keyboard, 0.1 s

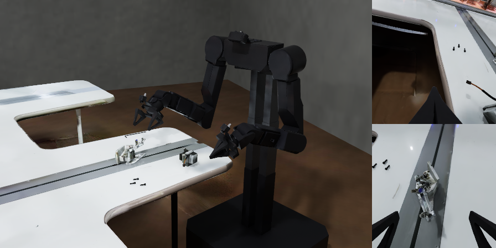R -198 648 1753, -53 64 -56, -71 3 70, 99. L 102 668 1463, -81 43 -40, -52 -22 82, 0. Base. Camera 783, 0 34 94, 100 0 0

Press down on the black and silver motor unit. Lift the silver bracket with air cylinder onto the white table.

R> a4 r2 s5 i3 q2 l3 L> a2 w15 k1 e4 l1
